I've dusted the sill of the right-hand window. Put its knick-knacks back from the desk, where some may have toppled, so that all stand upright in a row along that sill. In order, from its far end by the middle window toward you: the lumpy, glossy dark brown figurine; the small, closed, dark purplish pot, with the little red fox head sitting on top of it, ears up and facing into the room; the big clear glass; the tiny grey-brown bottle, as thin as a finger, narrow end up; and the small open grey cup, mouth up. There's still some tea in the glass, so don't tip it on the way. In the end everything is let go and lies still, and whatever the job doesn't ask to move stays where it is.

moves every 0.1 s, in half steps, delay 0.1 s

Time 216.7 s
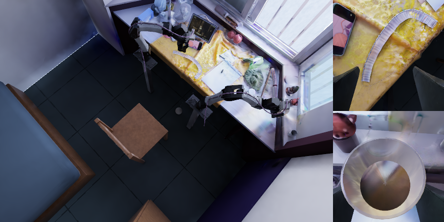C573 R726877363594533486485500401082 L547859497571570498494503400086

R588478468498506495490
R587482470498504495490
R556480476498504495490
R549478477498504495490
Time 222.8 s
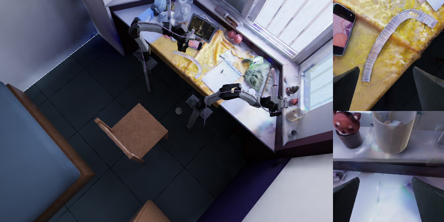C573 R718874366593534486485500401087 L547859497571570498494503400086

R435478578500484496500
R435480578500484496500
R437480579501482494500
R435482578501482494500
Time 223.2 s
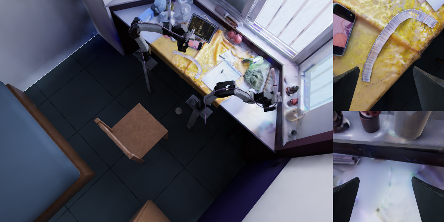C573 R708874376594535492492500400087 L547859497571570498494503400086

R433486578500482496500
R435488578500482496500
R435488578500480496500
R433490578500480496500
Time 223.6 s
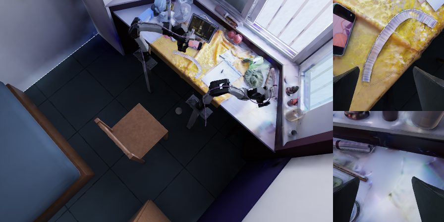C573 R698874387594535500500500400087 L547859497571570498494503400086

R433490573500480496500
R432492575502478496500
R431494574501478498500
R431498574501478498500
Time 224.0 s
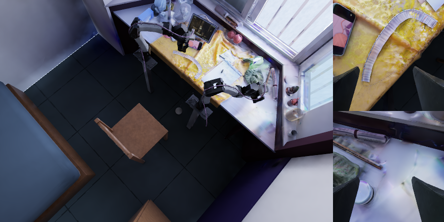C573 R687873397594534508509500400087 L547859497571570498494503400086

R430502576500476500500
R429510573500476500500
R428512570500476500500
R427514572499474502500
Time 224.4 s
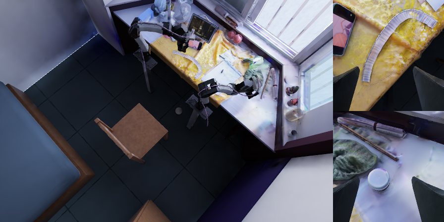C573 R677874407592534519520500402087 L547859497571570498494503400086

R428512570499474502500
R429514568499474502500
R427520567499474502500
R424522568499472502500
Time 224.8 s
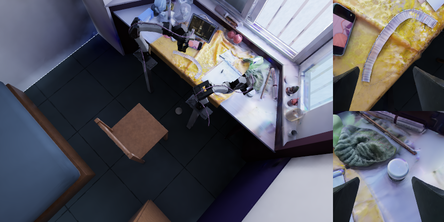C573 R667875417589534530532500405087 L547859497571570498494503400086

R426524565499472502500
R427524563499472502460
R426528565499470502460
R427526563499470502476
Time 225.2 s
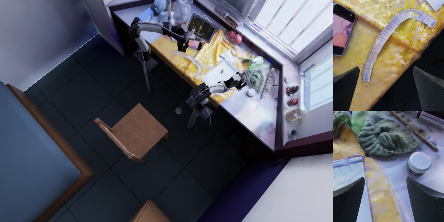C573 R657879427583536542545500411058 L547859497571570498494503400086

R427528563500470500500
R429524564501470498500
R428528561500470500500
R429530559500470500500
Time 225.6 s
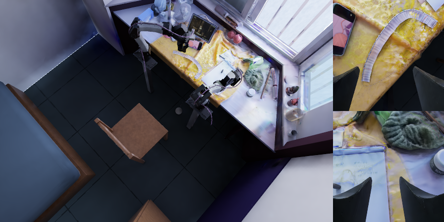C573 R646883437575537555559500419045 L547859497571570498494503400086

R429532559500470500500
R430536558500470500500
R434544551498472504500
R441546541496476503500
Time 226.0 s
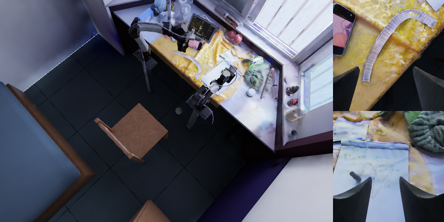C573 R637887447566535566571500429045 L547859497571570498494503400086

R449540536496480503500
R455534528496482503500
R463530523496486503500
R467524519499488502500
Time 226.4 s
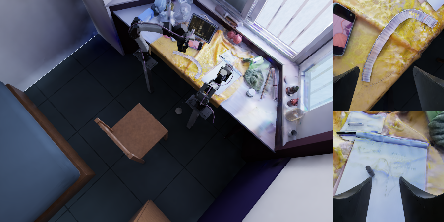C573 R631891452560537572577500436045 L547859497571570498494503400086

R473520513499490502500
R475520509499490502500
R474520511499490502500
R470522513496490503500
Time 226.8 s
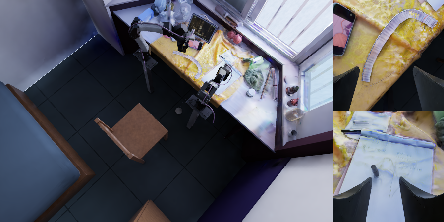C573 R629893454558536573579500438045 L547859497571570498494503400086

R468522512496488503500
R473520513499490502500
R477516508499492502500
R479516505499494502500
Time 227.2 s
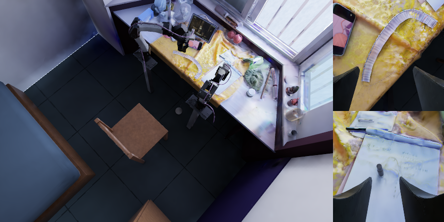C573 R627894456555537575580500441045 L547859497571570498494503400086

R481512501499494502500
R482512499499494502500
R484512500499494502500
R484512500499494502500
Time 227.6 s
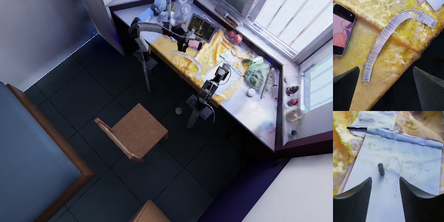C573 R627895456555537575581500441045 L547859497571570498494503400086

R485508503
R489504503
R495502502
hold
